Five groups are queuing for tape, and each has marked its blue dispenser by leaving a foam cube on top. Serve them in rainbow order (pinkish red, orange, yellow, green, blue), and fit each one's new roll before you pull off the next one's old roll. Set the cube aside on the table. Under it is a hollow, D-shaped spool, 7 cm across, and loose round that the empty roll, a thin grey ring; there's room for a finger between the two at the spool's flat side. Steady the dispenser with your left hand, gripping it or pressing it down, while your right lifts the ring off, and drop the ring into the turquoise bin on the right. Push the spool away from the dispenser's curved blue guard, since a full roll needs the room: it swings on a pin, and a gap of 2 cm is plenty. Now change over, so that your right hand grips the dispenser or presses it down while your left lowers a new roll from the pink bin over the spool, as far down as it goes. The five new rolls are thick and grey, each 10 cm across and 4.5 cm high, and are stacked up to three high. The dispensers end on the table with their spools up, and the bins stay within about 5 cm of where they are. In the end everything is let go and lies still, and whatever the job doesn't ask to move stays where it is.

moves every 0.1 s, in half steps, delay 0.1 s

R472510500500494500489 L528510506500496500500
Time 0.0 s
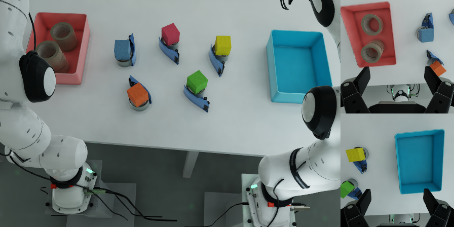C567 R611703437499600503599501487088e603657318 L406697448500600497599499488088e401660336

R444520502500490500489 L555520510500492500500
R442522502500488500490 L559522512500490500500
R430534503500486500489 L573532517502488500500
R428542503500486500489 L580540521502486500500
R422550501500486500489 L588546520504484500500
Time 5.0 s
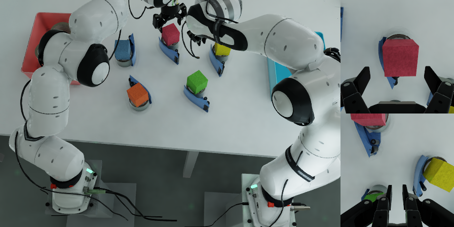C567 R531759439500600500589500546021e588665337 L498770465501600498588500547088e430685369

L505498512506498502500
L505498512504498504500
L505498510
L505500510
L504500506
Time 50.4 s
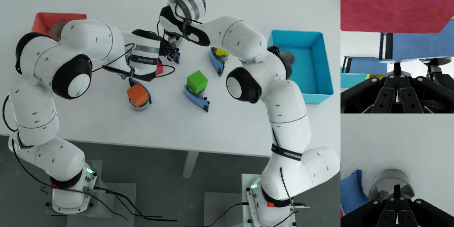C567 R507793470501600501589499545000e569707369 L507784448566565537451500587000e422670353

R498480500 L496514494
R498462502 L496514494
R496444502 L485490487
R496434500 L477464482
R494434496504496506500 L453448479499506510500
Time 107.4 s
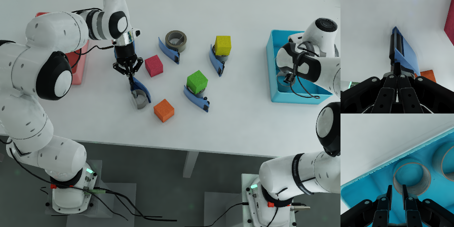C567 R623779409500600500549500587020e609656305 L458784408514587452597499526000e410664345

R498438500 L504516494
R498438498 L504516494
R476428494500502502500 L504516494
R453426487500504502500 L504516494
R437426484498506500500 L504516494
R419436483498506500500 L504516494
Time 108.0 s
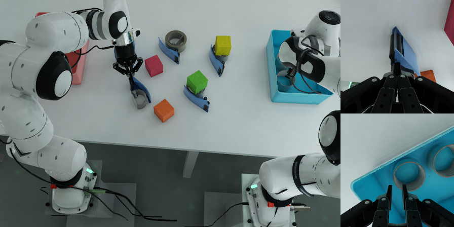C567 R620770410500600501551499586020e609656300 L458784408514587452597499526000e410664345

R411448482498508500500 L504516494
R406460480498508500500 L504516494
R431472483 L504516494
R429480481498506502493 L504516494
R423484481498506502493 L504516494
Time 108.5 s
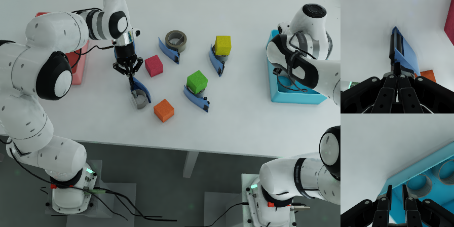C567 R606762408501600501555499583020e608656295 L458784408514587452597499526000e410664345

R406484478498508504494 L504516494
R422486479498506504500 L504516494
R416488476498506506500 L504516494
R412490474496508506500 L504516494
R400490471497508508500 L504516494
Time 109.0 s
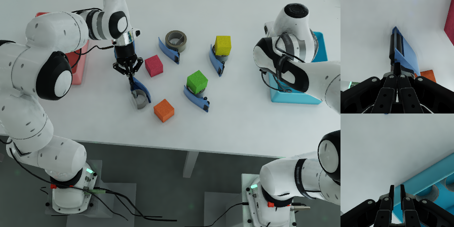C567 R593761407503600502558497581014e607656294 L458784408514587452597499526000e410664345

R418492473497506508500 L504516494
R416492476496506506493 L504516494
R412494474496508506493 L504516494
R398496475497510508494 L504516494
R416496478497506508500 L504516494
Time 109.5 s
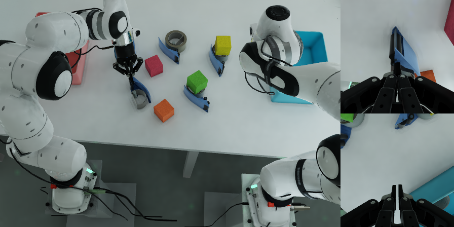C567 R579761405503600502562496578007e606656294 L458784408514587452597499526000e410664345

R414498480494506506500 L504516494
R411500484494508506500 L504516494
R397502485494510506500 L504516494
R413504490494508506500 L504516494
R409508490494506506493 L504516494
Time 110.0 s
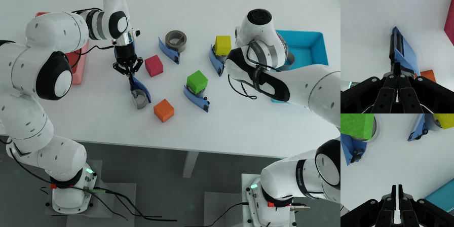C567 R565760401503600503566496575007e604656294 L458784408514587452597499526000e410664345

R405512492492508507493 L504516494
R391514493493510509493 L504516494
R410512496493506509500 L504516494
R406514496492506507500 L504516494
R402516497492508507500 L504516494
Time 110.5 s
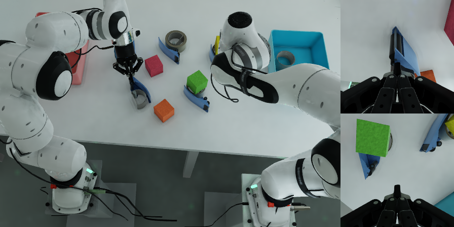C567 R551761399503600503569496573000e602655297 L458784408514587452597499526000e410664345

R389516493494510506500 L504516494
R407516494495508508500 L504516494
R405518494493506509500 L504516494
R401518495492508507500 L504516494
R389518491492510507500 L504516494
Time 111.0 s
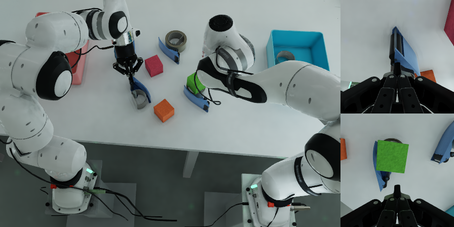C567 R537763398503600503572496569000e598655302 L458784408514587452597499526000e410664345

R407516494492506507500 L504516494
R405518494492506507500 L504516494
R403520494492508507500 L504516494
R391520493494510506500 L504516494
R409518494494506504500 L504516494
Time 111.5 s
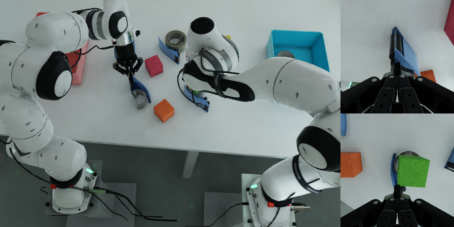C567 R523765396502600503576497565000e594656308 L458784408514587452597499526000e410664345

R407522494494506504500 L504516494
R408524498494506502500 L504516494
R398524497496508502500 L504516494
R418522499 L504516494
R414524500496504500500 L504516494
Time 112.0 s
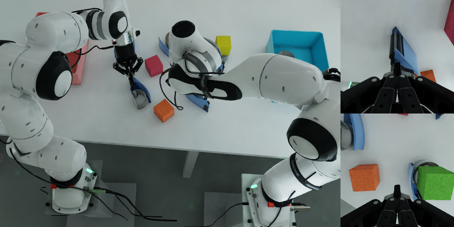C567 R508767393500600502579499561000e588658315 L458784408514587452597499526000e410664345

R410526500496506500500 L504516494
R398526499496506500500 L504516494
R416524500 L504516494
R414528498496504500500 L504516494
R412530498496506500500 L504516494
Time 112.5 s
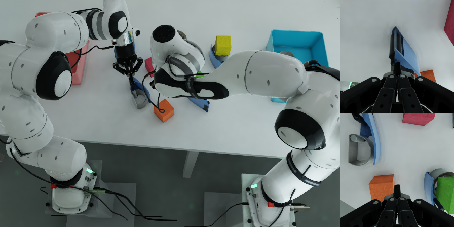C567 R494770392500600502581499558000e582661323 L458784408514587452597499526000e410664345

R402530497496508500500 L504516494
R420526497496506500500 L504516494
R420530497494506498500 L504516494
R426534499494506498500 L504516494
R428534499496504498500 L504516494
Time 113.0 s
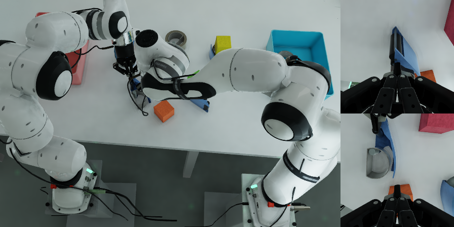C567 R480774390499600502584499554000e575665329 L458784408514587452597499526000e410664345

R432532497496504498500 L504516494
R444526498496504498500 L504516494
R458528499 L504516494
R472528502 L504516494
R480528503 L504516494
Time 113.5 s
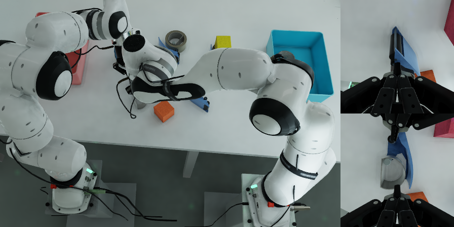C567 R471779389499600502586500552000e569670334 L458784408514587452597499526000e410664345

R484528503 L504516494
R482526503 L504516494
R482526503 L504516494
R480526503 L504516494
R480522503 L504516494
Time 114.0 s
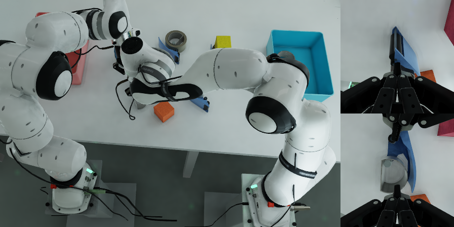C567 R471783389501600501586499551000e568672335 L458784408514587452597499526000e410664345

R482518505 L504516494
R482512505 L504516494
R484510505 L504516494
R486508505 L504516494
R490506503 L504516494
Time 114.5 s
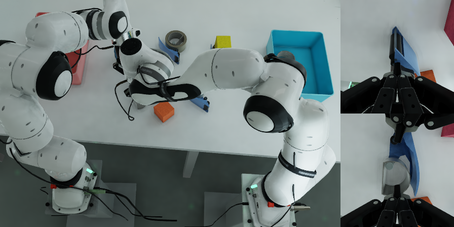C567 R469784389500600501586499552000e567673337 L458784408514587452597499526000e410664345

R494504502 L504516494
L504516494
L502516494
R502498498 L504516494
R504498498 L504516494
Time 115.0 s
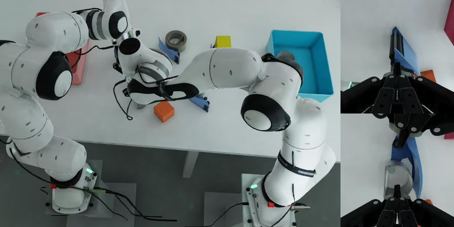C567 R468785390500600500586500552000e565674338 L458784408514587452597499526000e410664345

R504498498 L504516494
R504498498 L502516494
R504498498 L504516494
R504498498 L504516494
R504498498 L502516494
R504498498 L502516494
R504512498 L504516494
R504528498 L504516494
R502542496 L504516494
R500554496 L504516494
R488546495 L504516494
R478534493 L504516494
R470520494 L504516494
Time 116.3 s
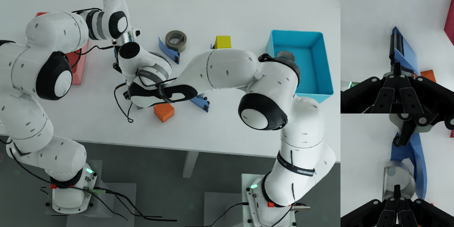C567 R468791389501600500585499552000e564676339 L458784408514587452597499526000e410664345

R462510497 L504516494
R458506499 L502516494
R456506501 L502516494
R456508501 L504516494
R456508499 L504516494
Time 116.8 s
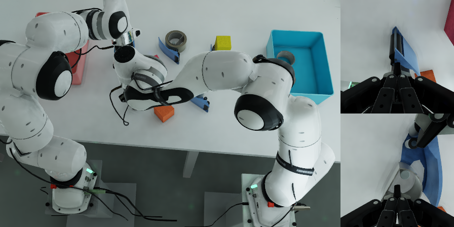C567 R463792387500600501585500552000e562678339 L458784408514587452597499526000e410664345

R466508502 L502516494
R476508504 L504516494
R486506507 L504516494
R490506507 L504516494
R494486506 L504516494
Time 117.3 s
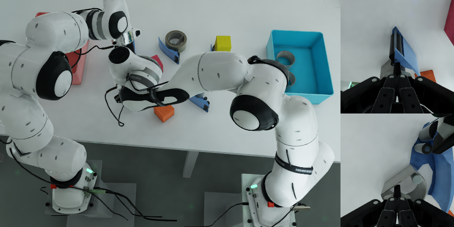C567 R459792386500600501585500552000e559680340 L458784408514587452597499526000e410664345

R496466504 L504516494
R498450502 L500488502
R502438498 L499460508
R504440494494508500500 L482440523502506502500
R507444489488514503500 L462422535506508504500
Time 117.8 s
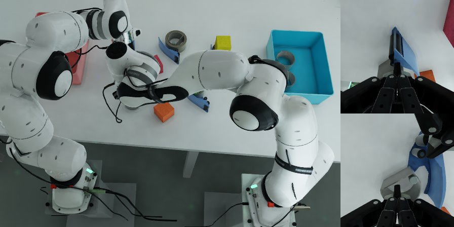C567 R458787389501600501586499551000e559680340 L458784409514587452597498526000e410664345

R507454486482518503500 L449412540508510503500
R505462488478524505500 L427416541510512505514
R505466492474526506500 L412420540513514507507
R506468496474528506500 L402424539514514507506
R502476494478522505500 L421432521511510507494
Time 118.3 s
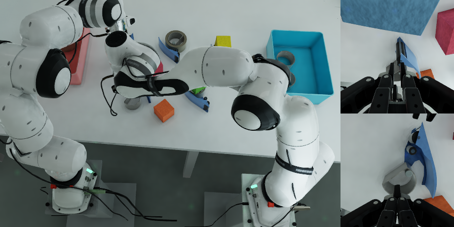C567 R459780389500600495591502541000e560679340 L451776418513589456598496521010e409664346

R498480496476522508500 L421436519511510507506
R494482496474524508500 L415436520513512507506
R492482499472528508500 L406436528515514509507
R492486499476522508500 L421440517511510507500
R490488501476522508500 L419442519511510507507
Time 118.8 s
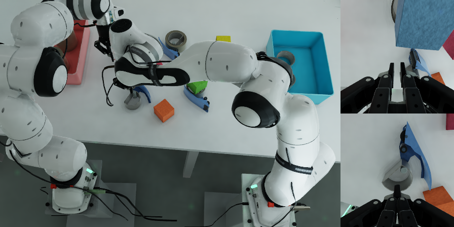C567 R460777391498599486596506527000e561680342 L439772426511592462599494515013e406663345

R488488501474524508500 L415442522513510509506
R488486503473526510500 L406442528515512509506
R488486503477520510500 L423444519513510507500
R488486505477522510500 L421446521513510507507
R488486505475524510500 L416448526515510509507
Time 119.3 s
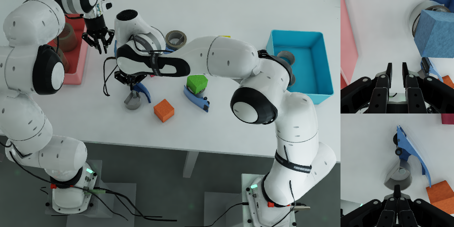C567 R460775394494597477599509513000e562682345 L427769433509594467599494510020e404663345

R486484505473528510500 L406448532517512509507
R488486503477522510500 L423450523514508507500
R486486507477522510500 L422452525513508507507
R486486507475524510500 L416454530514510507507
R487484509473526510500 L406454536517512509506
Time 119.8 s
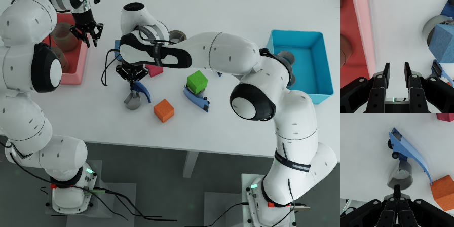C567 R460774396488594469599511498000e562684348 L415767440507596473600494504030e402663345

R486486507477520510500 L424456527513508509500
R487486509477522510500 L424460529513508507506
R485484509475524510500 L420462533513510507506
R485484511473528510500 L409464542515510509506
R486484507479522509500 L424466533511508509500
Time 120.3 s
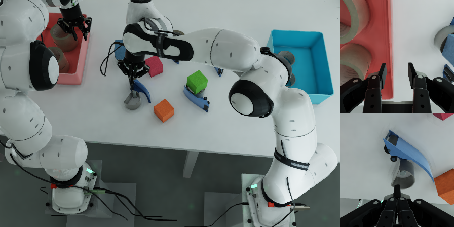C567 R460773399483591462598511482000e563687351 L402765447506598480600494498040e401663345

R487486511479522511500 L422468535511508507500
R485484511477524512500 L418470539511510507500
R485484513473528512500 L407470546513510509500
R487486511477522512500 L422470533511508509500
R487488513477522512500 L422472535511508509500
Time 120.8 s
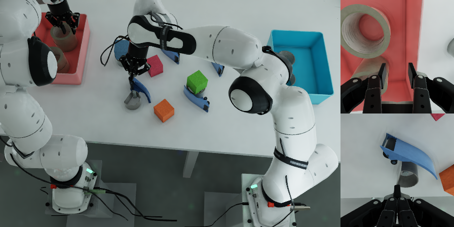C567 R460773403475587457594510467000e564689354 L389765454504599487600495492040e398664348

R485488513477524512500 L418472538511510507500
R485486515475528512500 L409472544513510507500
R485486511479522511500 L424472533511508507500
R487488513477524512500 L424482535511508507500
R485490515477526512500 L428488535511508507500
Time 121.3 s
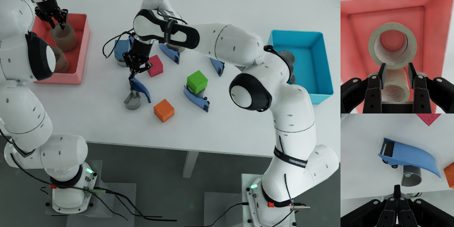C567 R460774406468582452589508454000e565691357 L376766461503600494599496487040e396666352

R483492515477528514500 L428492537510508505500
R483490515481524513500 L440488528508506505500
R483494515481526513500 L459494519506504504500
R483498511479526511500 L477498512504502504500
R485500509479526511500 L486500507
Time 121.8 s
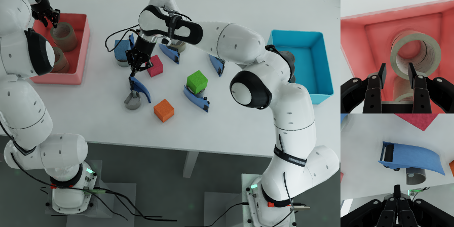C567 R460775408461576449582504442000e567693359 L367770466501600498598499482040e394669356

R486500507481524511500 L490498503
R486496505487520513500 L490490501
R488498501489516511500 L492480499
R490500497489516511500 L492472497
R490502495489516511500 L494466494
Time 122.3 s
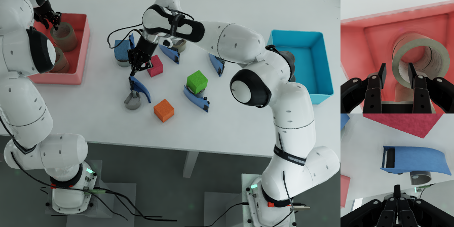C567 R459777410455573448576500435000e568694361 L366775468500600498598499482040e394670359

R490506497489516511500 L494466494
R492506497489516511500 L494466494
R492502499491514511500 L495470492
R492496499493512511500 L497478490
R492490497493510511500 L499488488
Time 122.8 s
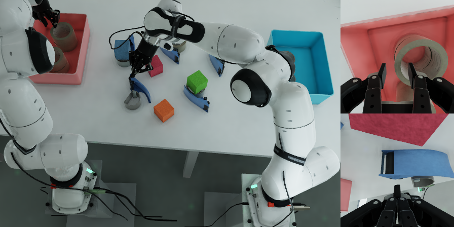C567 R459780410452571448572498431000e568695362 L365772469500600500598500482040e394670358

R492486497495508510500 L501500486
R492484497495508510500 L501506488
R492486497495508510500 L501506492
R498488496497506508500 L500504494
R502492498498502506500
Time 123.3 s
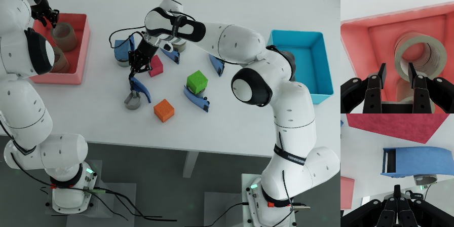C567 R457780410449568448570499429000e569694362 L365771467500600499598500482040e394669357

R504492496
R504492496
R504494496
R502496498
hold
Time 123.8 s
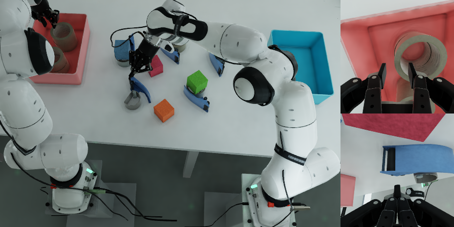C567 R457779410447567448570500428000e570694362 L365771467499600499598500482040e394669356

hold
hold
R500504502
R500504502
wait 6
R498516500 L502514502
R498530500 L502528502
R496536500 L502540502
R494538500 L498548506
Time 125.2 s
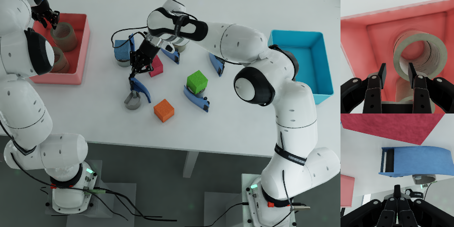C567 R458780409447567448570500429000e570693362 L366772466500600498598500482040e394669356

R492536503 L497554512
R492532503 L495558516
R492524503 L495548520
R492516503 L495536522
R492516503 L495524522506500500460
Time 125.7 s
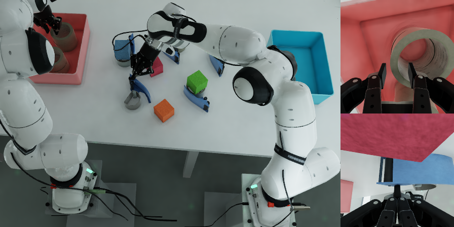C567 R459784409447567448570500429000e570695362 L366779464500600498598500482040e394669357

R492516503 L495516522506500500460
R492516503 L497514518504500500461
R492516503 L499510512502500498478
R492516503 L501508508500500498485
R492516503 L498508506500500498486
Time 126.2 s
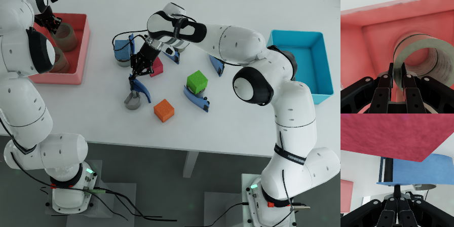C567 R458784409447567448570500429000e570695362 L366780466499600500598501482014e393670358

R492516503 L500508506500500498486
R494516504 L500508504500500498486
R494516504 L500508504
R494516504 L500508502
R494516504 L500508502
R494516504 L500508502
R494516504 L500484502
R494516504 L500460502
R494516504 L502430500
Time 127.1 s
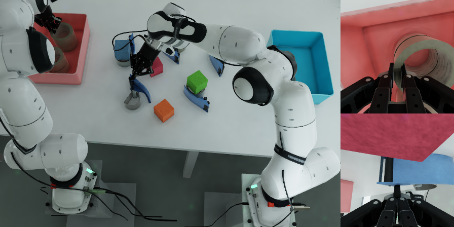C567 R458784409447567448570500429000e570695362 L365780467499600501598501482014e393670358

R494516504 L506402496500504502490
R494516504 L507396491
R494516504 L522390472500508504490
R494516504 L537390453500510504490
R494516504 L548388441498512506490
